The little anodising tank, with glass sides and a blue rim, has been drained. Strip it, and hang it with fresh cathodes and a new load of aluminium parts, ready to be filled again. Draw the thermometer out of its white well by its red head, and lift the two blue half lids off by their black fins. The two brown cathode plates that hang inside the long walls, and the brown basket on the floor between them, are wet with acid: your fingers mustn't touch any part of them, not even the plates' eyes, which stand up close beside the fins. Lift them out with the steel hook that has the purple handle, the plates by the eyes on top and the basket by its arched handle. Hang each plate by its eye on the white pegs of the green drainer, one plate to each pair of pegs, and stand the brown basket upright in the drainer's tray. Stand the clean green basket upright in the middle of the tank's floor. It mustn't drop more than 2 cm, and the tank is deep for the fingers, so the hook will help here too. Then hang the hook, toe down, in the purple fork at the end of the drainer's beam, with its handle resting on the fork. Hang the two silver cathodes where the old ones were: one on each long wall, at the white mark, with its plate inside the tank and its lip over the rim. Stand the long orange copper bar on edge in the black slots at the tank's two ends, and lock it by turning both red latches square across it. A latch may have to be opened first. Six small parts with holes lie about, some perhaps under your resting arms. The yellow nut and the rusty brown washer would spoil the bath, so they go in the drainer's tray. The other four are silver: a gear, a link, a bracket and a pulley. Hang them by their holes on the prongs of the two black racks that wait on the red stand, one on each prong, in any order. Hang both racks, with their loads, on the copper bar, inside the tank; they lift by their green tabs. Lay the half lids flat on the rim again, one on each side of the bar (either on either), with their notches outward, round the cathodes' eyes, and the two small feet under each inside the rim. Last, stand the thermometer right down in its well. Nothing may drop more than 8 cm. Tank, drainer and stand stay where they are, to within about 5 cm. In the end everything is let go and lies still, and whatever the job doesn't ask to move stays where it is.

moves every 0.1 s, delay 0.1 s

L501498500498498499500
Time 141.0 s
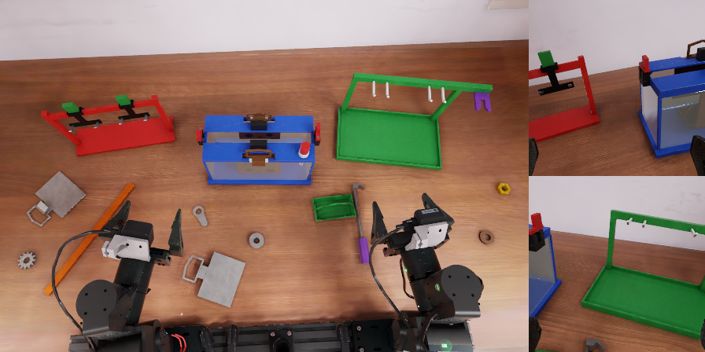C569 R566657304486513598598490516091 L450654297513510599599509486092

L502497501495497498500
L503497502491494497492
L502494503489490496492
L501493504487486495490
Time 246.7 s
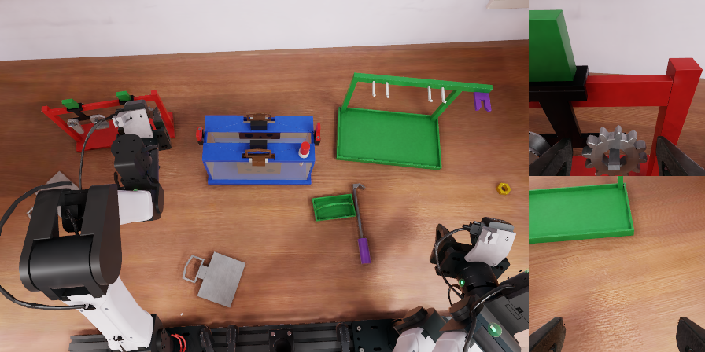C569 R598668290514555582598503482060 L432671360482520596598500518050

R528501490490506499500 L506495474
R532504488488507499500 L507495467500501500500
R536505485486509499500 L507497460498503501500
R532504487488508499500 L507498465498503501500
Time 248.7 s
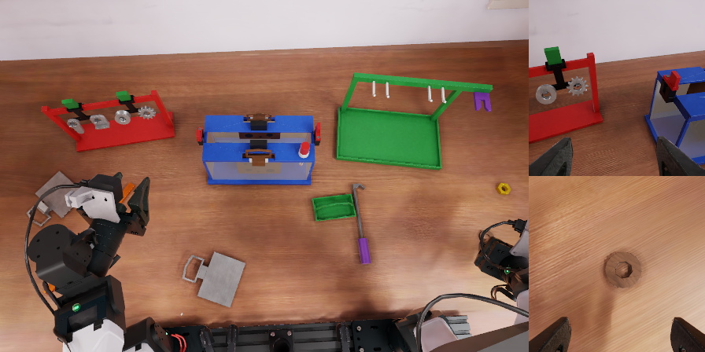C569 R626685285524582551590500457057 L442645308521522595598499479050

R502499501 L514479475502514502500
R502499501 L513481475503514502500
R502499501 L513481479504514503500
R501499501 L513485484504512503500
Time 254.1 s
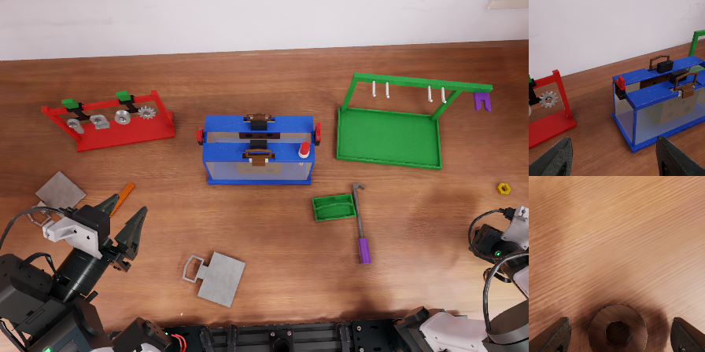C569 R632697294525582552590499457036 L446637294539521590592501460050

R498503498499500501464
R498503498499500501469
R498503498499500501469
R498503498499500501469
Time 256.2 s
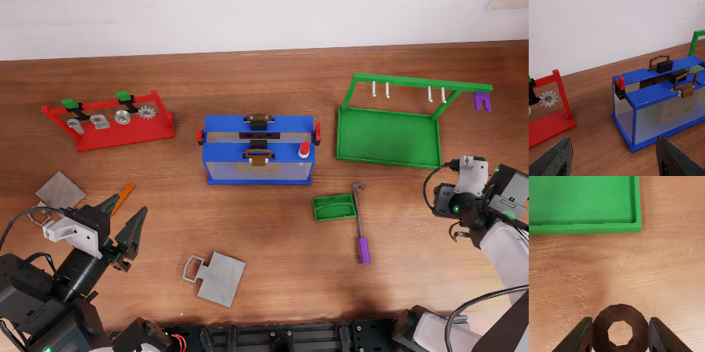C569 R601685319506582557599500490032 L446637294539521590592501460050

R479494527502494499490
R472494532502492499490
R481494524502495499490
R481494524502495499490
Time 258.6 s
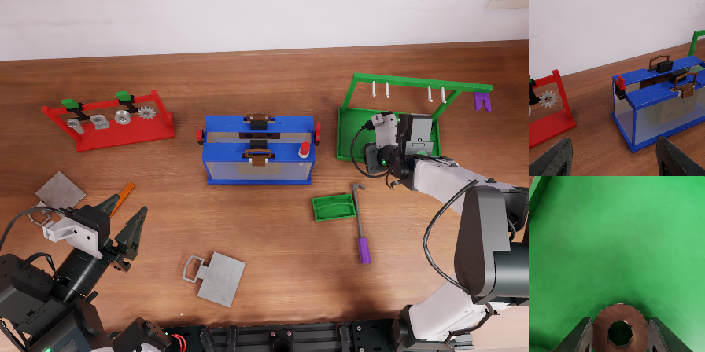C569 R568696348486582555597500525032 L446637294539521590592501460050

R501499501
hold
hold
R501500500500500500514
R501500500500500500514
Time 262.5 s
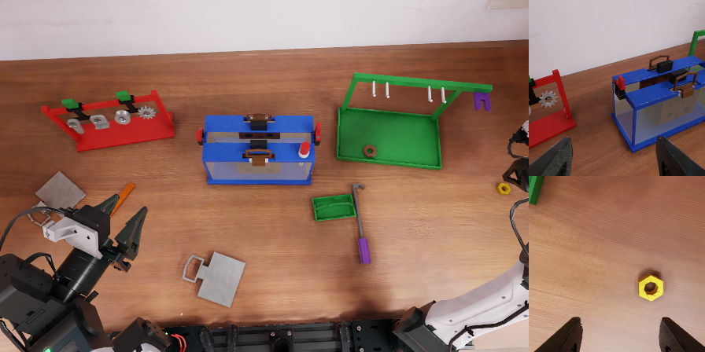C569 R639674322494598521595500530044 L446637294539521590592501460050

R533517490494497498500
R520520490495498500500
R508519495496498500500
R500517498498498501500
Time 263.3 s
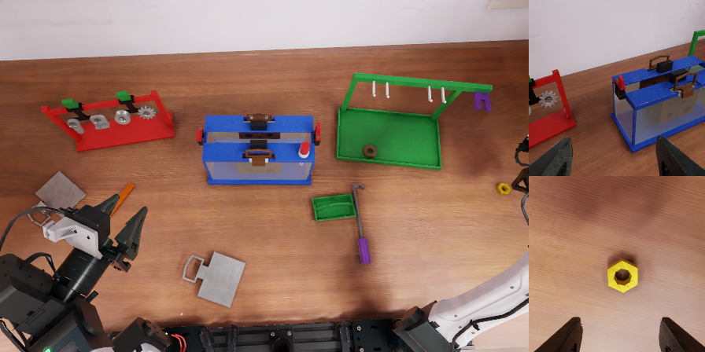C569 R647682320494599515595501531044 L446637294539521590592501460050

hold
hold
hold
hold
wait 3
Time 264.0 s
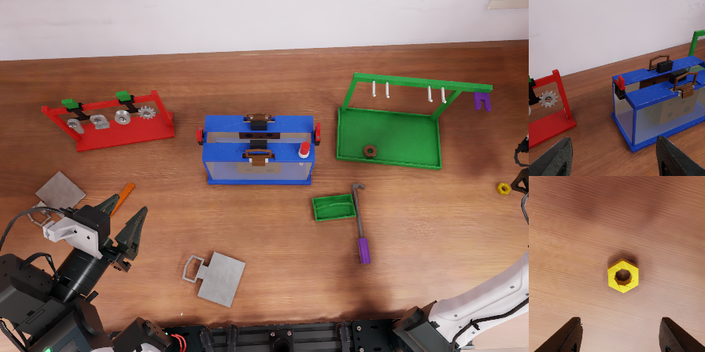C569 R647682320494599515595500532044 L446637294539521590592501460050

hold
hold
hold
hold
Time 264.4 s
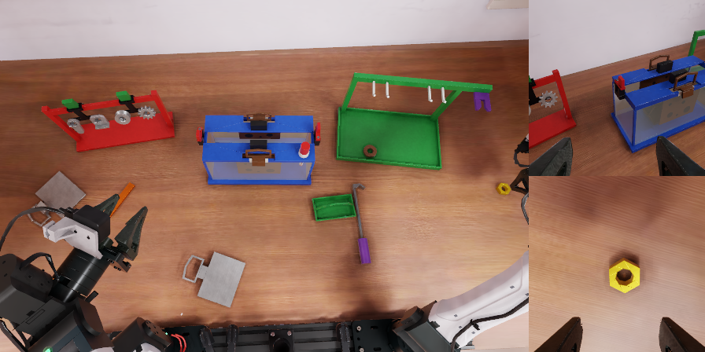C569 R647683320494599515595501532044 L446637294539521590592501460050

R500498501
R500498501
R497512501500499501500
R494527501499498503500
R493527500498497504500
R494533502498497504500
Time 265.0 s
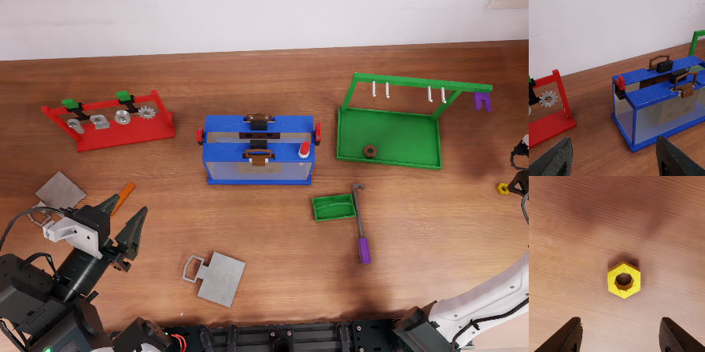C569 R646686320494599516594500533044 L446637294539521590592501460050

R496539505499497504500
R493544503497498505500
R491541502497499506500
R491534502498500505500
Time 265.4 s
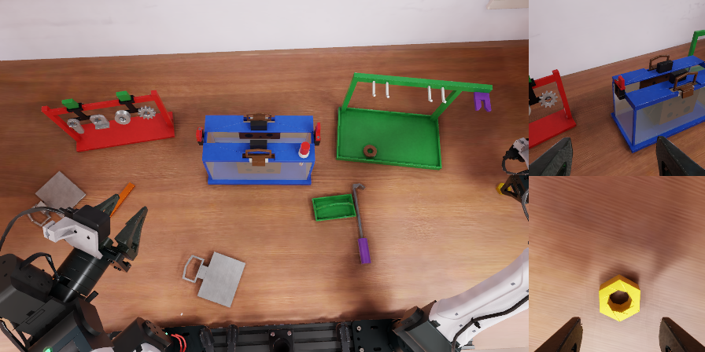C569 R647694321495599516594499535044 L446637294539521590592501460050

R492529502498501505500
R496516502499501503500
R500505504500501501500
R500503503
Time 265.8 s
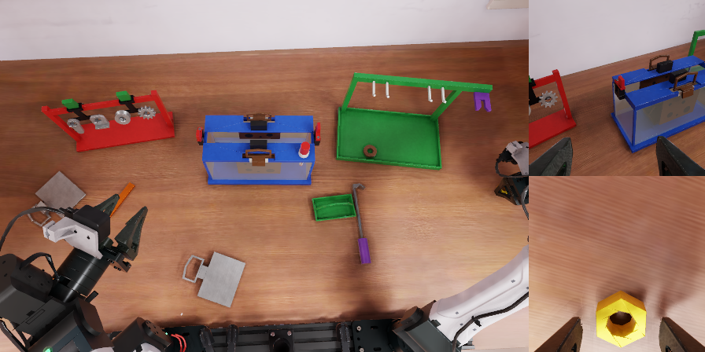C569 R647697322495599516594499535044 L446637294539521590592501460050

R500504503
R500504503
R500504503
R500504503
R500504503
R500504503
R500503503
R500503503
R499503502
R500502502
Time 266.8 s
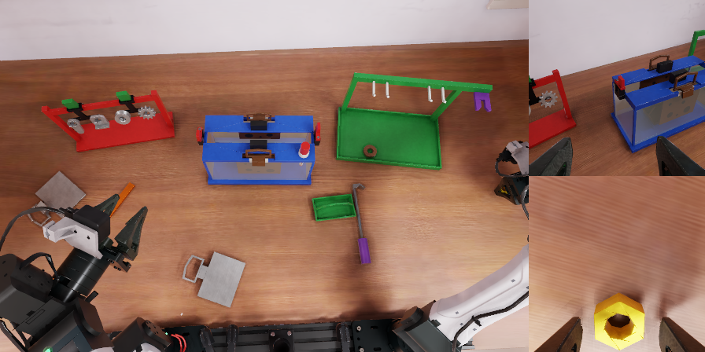C569 R647697322495599516594499535044 L446637294539521590592501460050

R500502502
R500502502
R500502502
R499503502
R499502501
R499502501
R499502501
R499502501
R499502501
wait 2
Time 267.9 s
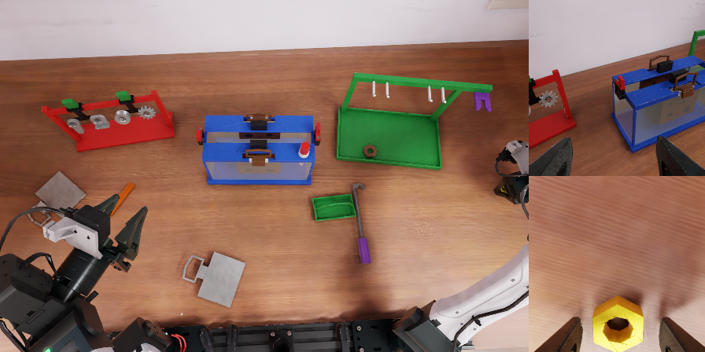C569 R647698322495599516594499534044 L446637294539521590592501460050

hold
hold
hold
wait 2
R500500500500500500460
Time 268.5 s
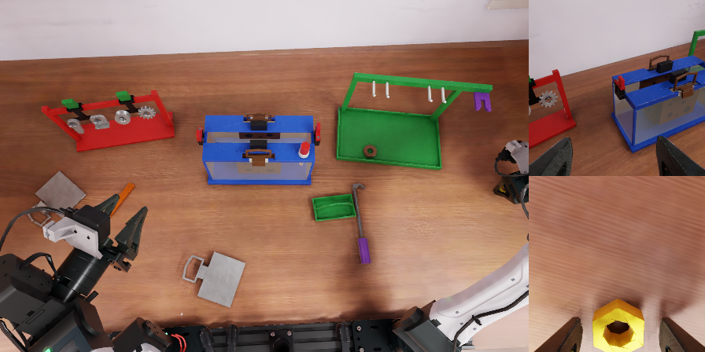C569 R647698323494599516594500534044 L446637294539521590592501460050

R500500500500500500460
R500500500500500500474
R500500500500500500474
R500500499500500500474
R503480502502500498490
R506460504504500496490
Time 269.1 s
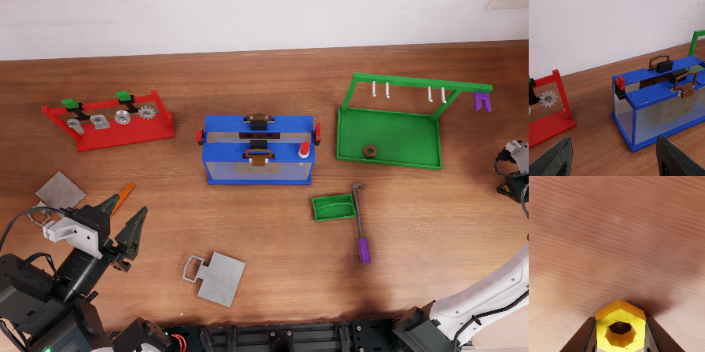C569 R647697323494599516594500534027 L446637294539521590592501460050

R498455495503500496490
R489455484503499497490
R486460480502499498490
R475473478
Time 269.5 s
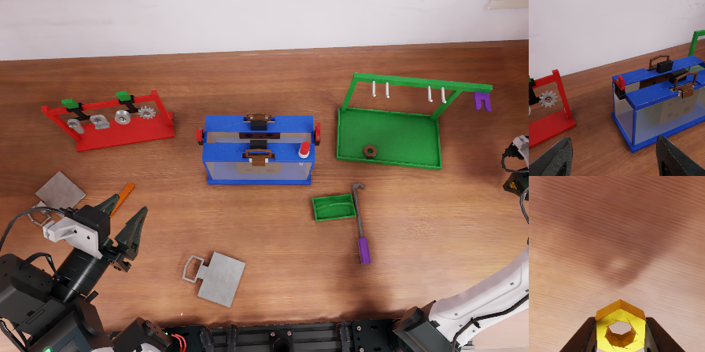C569 R645687321495598517594499534027 L446637294539521590592501460050

R465486479
R461491478500499499490
R459489490501498497490
R459488498501498497490
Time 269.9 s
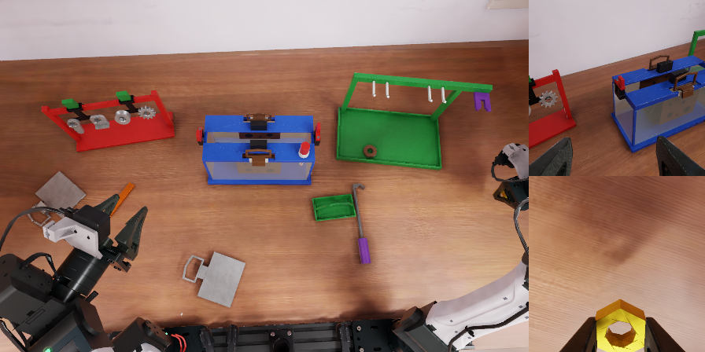C569 R633686315493598516593501536027 L446637294539521590592501460050

R457490501501498497490
R471493498
R472493498500500498490
R469493501500499497490
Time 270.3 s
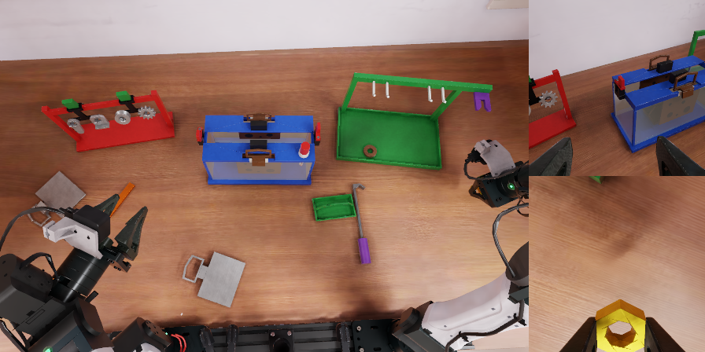C569 R621685317492598516592501540027 L446637294539521590592501460050

R462494503501498497490
R472493502501499497490
R474493501501500497490
R471494502501500497490
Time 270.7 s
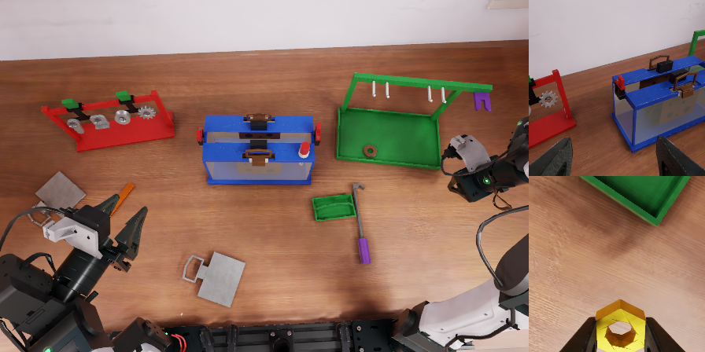C569 R609685320491598516590501544027 L446637294539521590592501460050

R463494503500499497490
R473493501501500497490
R475494501501501497490
R472494502501501496490
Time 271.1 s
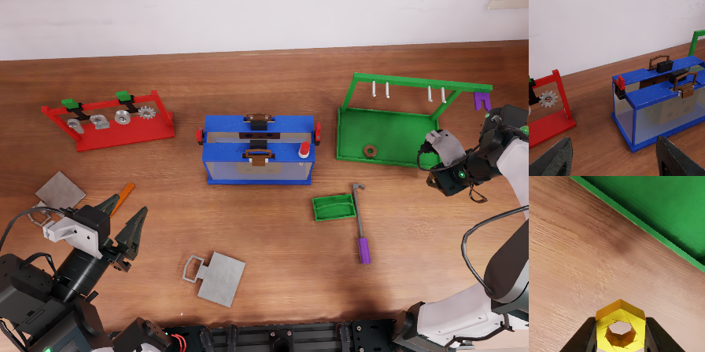C569 R598685323490598515588502548027 L446637294539521590592501460050

R466494503501500496490
R475494501501500497490
R478494503501501497490
R476495508502500497490
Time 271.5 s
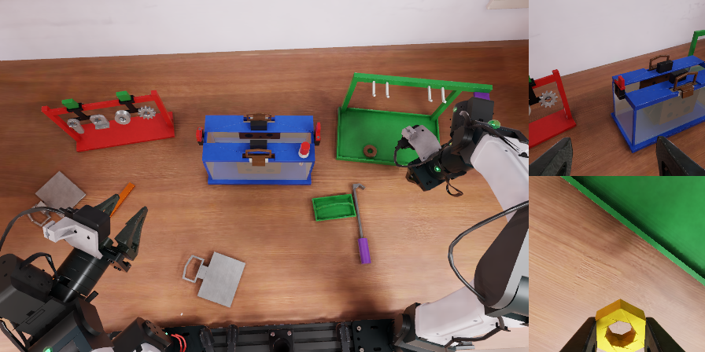C569 R586685326489598514586502551027 L446637294539521590592501460050

R469495513502499497490
R477495513502500497490
R478496513502501497490
R475499512500501497490
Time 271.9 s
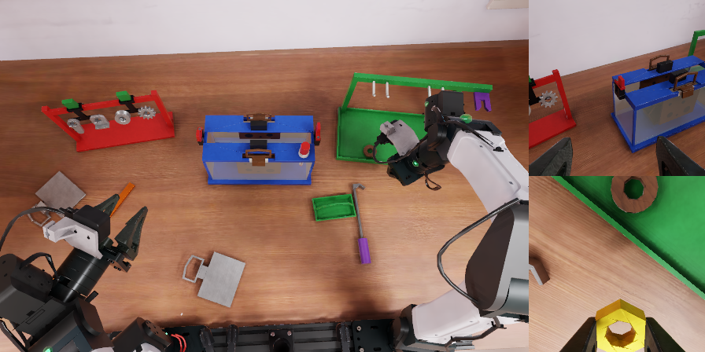C569 R575685329489598515584502554027 L446637294539521590592501460050

R467500512500499497490
R477499510
R481498514500501497490
R481498522500501497490
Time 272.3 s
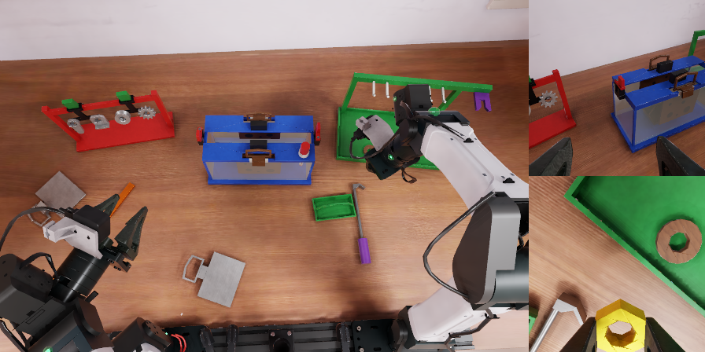C569 R563685333488598514582502557027 L446637294539521590592501460050

R476499527501501497490
R484499517501501497490
R493502521500502497490
R500504530500502497490
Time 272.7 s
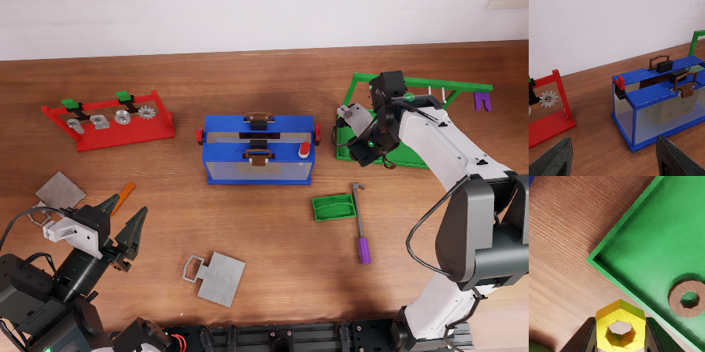C569 R555686340487598513581503558027 L446637294539521590592501460050

R503505531501502496490
R505515515499501496490
R506520502499501496490
R506523497498501496490
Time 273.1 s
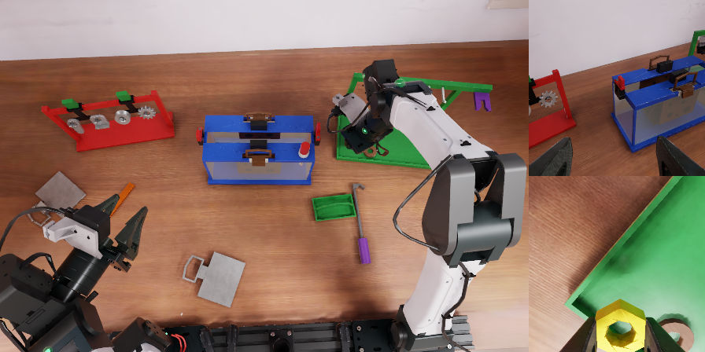C569 R554690348488598513582503557027 L446637294539521590592501460050

R506523495498501496490
R507524491497501496490
R507522490497501496490
R507519491497501496490
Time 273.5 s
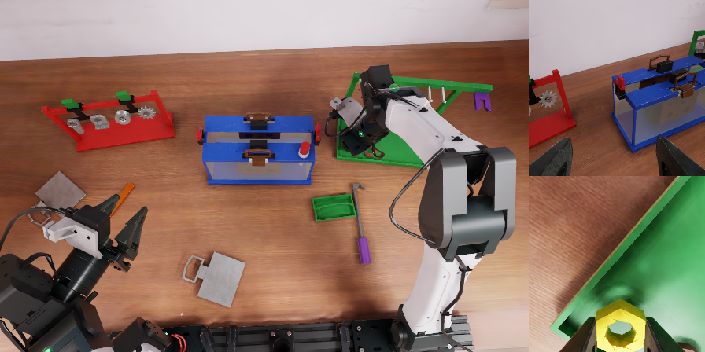C569 R554695349488598513582502557027 L446637294539521590592501460050

R507514492498500497490
R506505496500500497490
R505498498501500498490
R505499497
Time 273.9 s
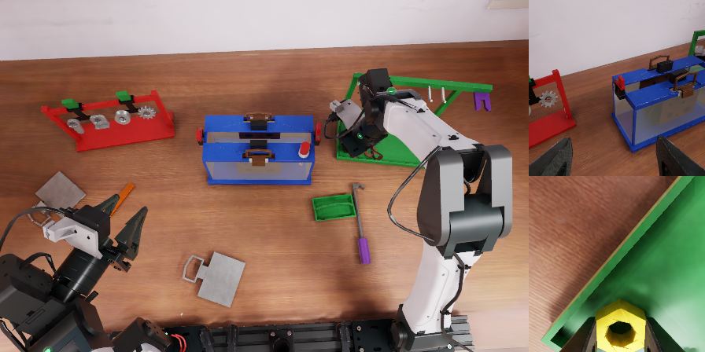C569 R554696349488598513582502557027 L446637294539521590592501460050

R506499497
R506499497
R506499497
R506499497
R506499497
R505499497
R505499497
R504499497
R504499497
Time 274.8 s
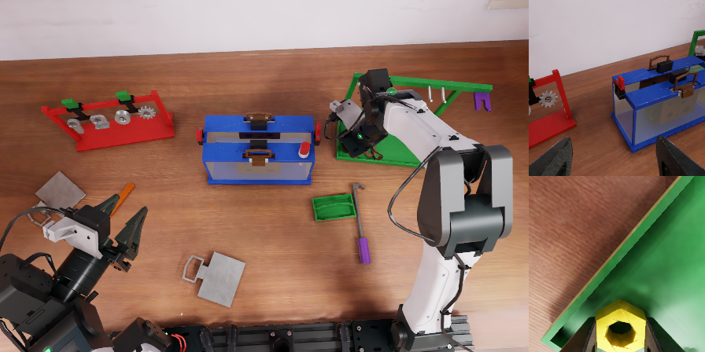C569 R554696349488598513582502557027 L446637294539521590592501460050

R504499497
R505499497
R505499497
R504499497
R504499497
R504499497
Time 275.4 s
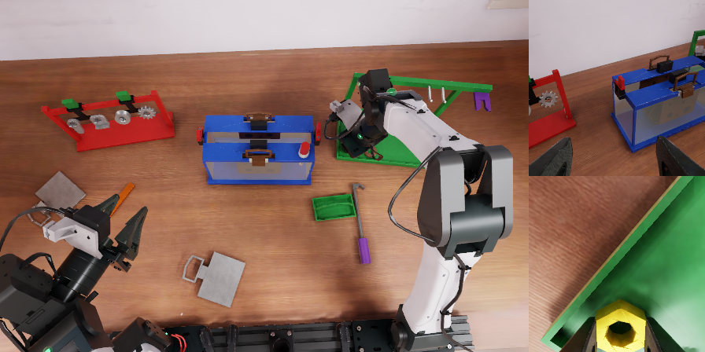C569 R554696349488598514582502557027 L446637294539521590592501460050

R503499498
hold
hold
hold
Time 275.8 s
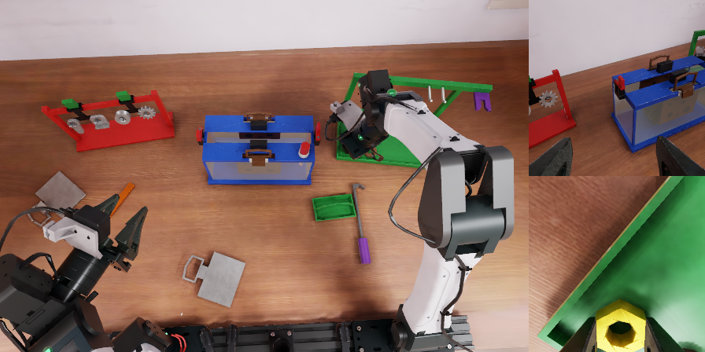C569 R555697348490599514582501557027 L446637294539521590592501460050

hold
R499499500500500500514
R499499500500500500513
R500499500500500500511
R499498501
R499498501
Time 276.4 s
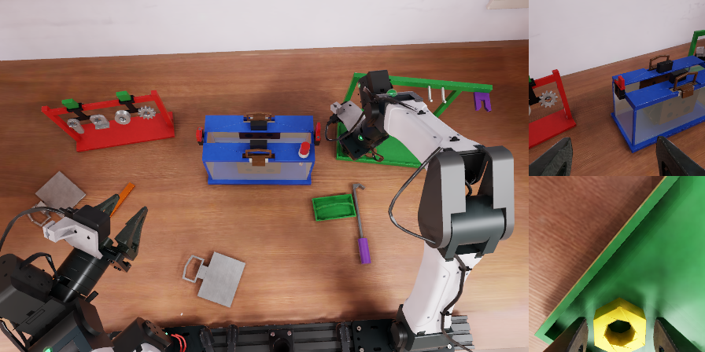C569 R555697348490599513582500557038 L446637294539521590592501460050

R499498501
R501481504503500501500
R502464507505499501500
R500446506507499503500
R499435507508499504500
R490436500513497508500
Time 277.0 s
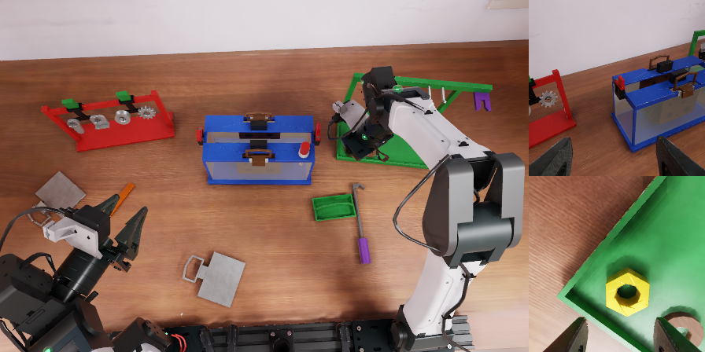C569 R556687345491599512582501558038 L446637294539521590592501460050

R483441490516495512500
R477446479516495516500
R473450476516495519500
R471451476517494520500
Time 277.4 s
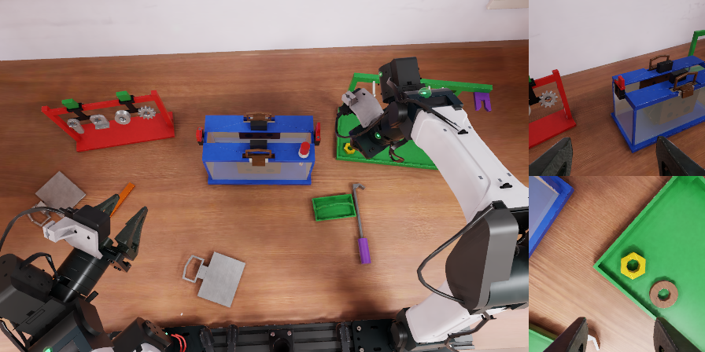C569 R553668339481594530580497560038 L446637294539521590592501460050

R470450475517494521500
R468451475517493521500
R467453475516492521500
R467459474515492521500
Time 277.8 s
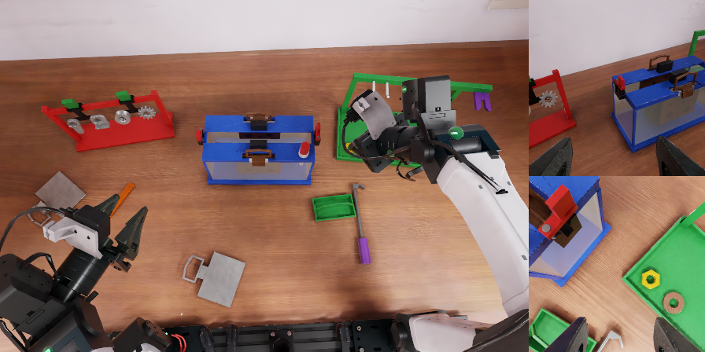C569 R547652331465581547577496564038 L446637294539521590592501460050

R468463473515492521500
R468475472514492521500
R468486472514491521500
R469504480510492518500
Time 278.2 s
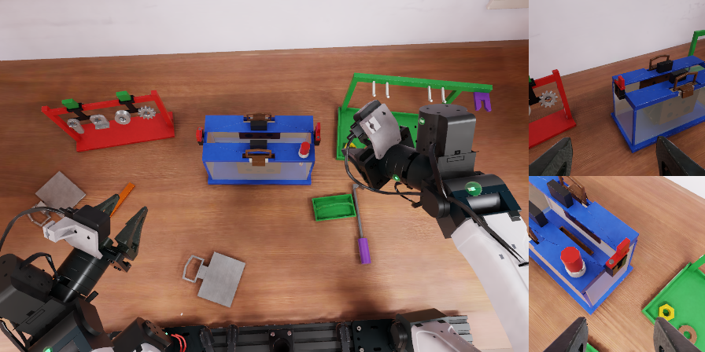C569 R540643324449560562574494567038 L446637294539521590592501460050

R471516487505494514500
R475520493501496511500
R480518498498497508500
R485512502497498506500
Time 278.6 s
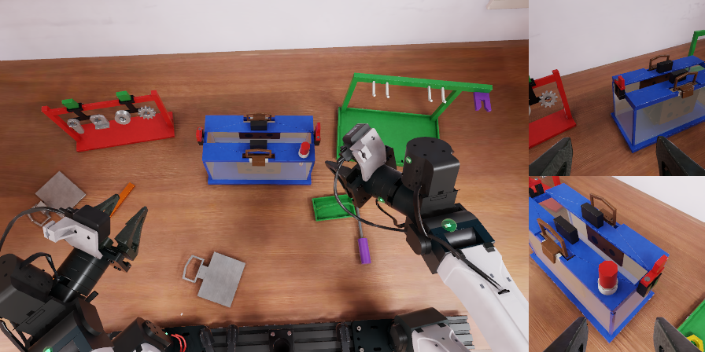C569 R533648321440549564571495570038 L446637294539521590592501460050

R487510505497498504500
R489512505496499503500
R490513505496499502500
R493509504496499502500
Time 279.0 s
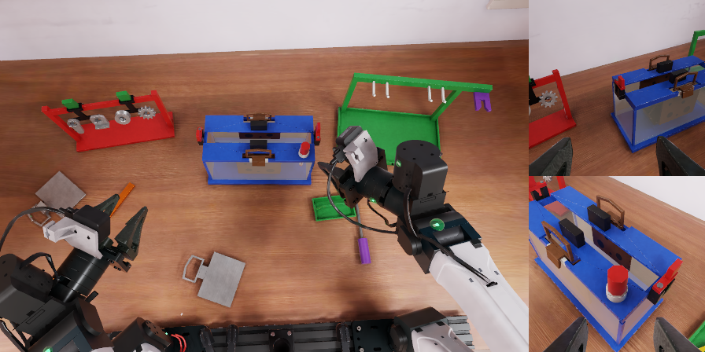C569 R530650322438548563570497571038 L446637294539521590592501460050

R494503503498499502500
R495496503499499503500
R495495503
R495495503
R495496503
R495496503
R495496503
R495496503
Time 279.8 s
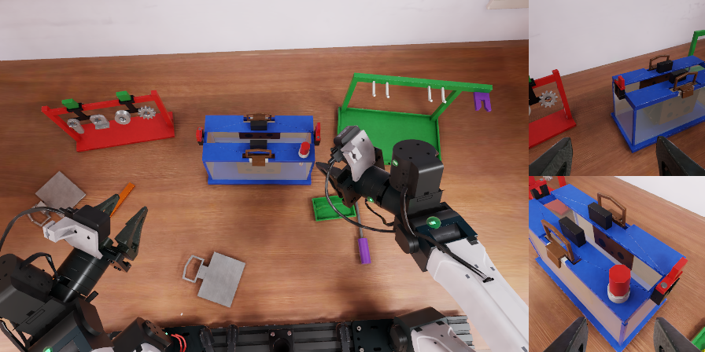C569 R530651322439548562570498571038 L446637294539521590592501460050

R495496503
R496496503
R496496503
R497495502
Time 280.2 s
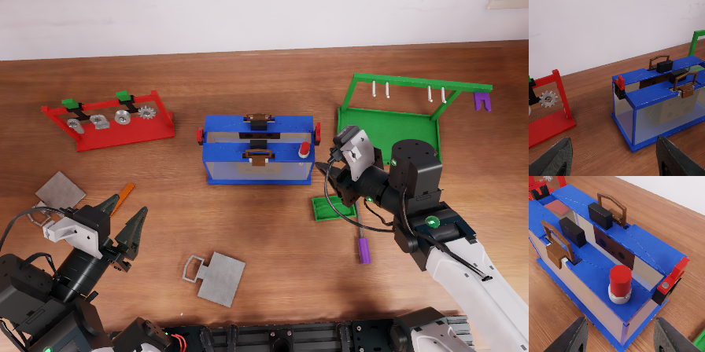C569 R530651322438549562571499571038 L446637294539521590592501460050

R497494502
R497494502
R497494502
R493496509502499501500
R488498517503500501500
R484504520
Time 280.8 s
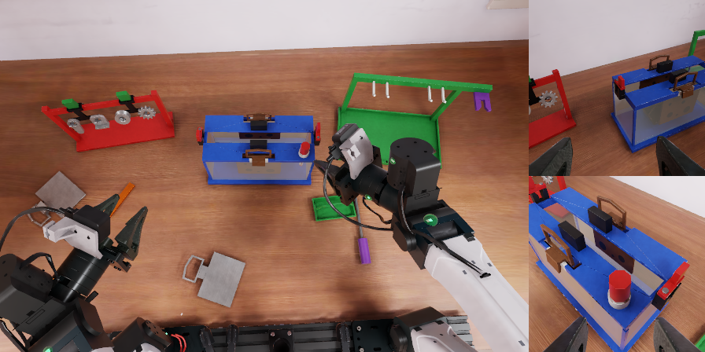C569 R527650324437546562570499572038 L446637294539521590592501460050

R485509519
R489509518500503500500
R493506514501503500500
R495505512501503500500
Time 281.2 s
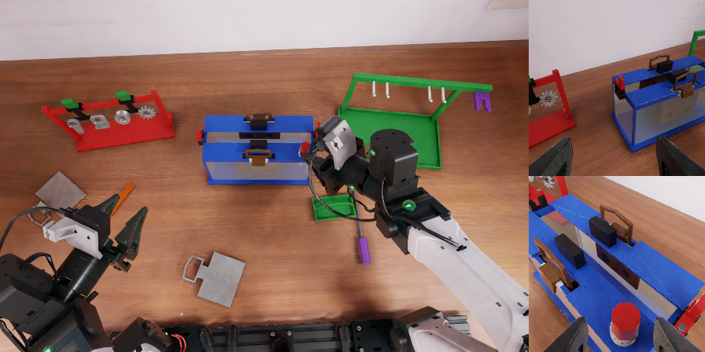C569 R522654329436546562569499572038 L446637294539521590592501460050

R496504511
R497505510
R497504510
R499504506500502499500
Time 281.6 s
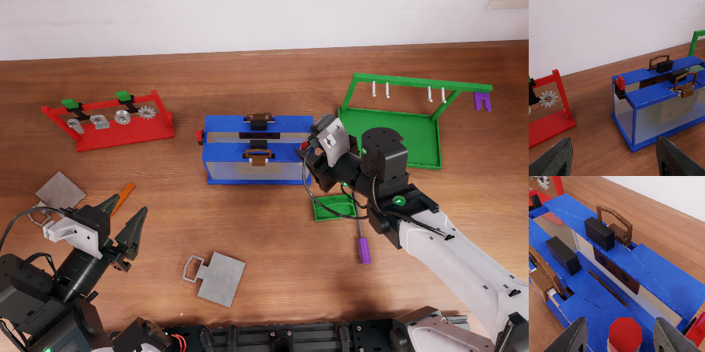C569 R520656331436545562569499572038 L446637294539521590592501460050

R501504502
R503505499499502499500
R503505499
R503506499
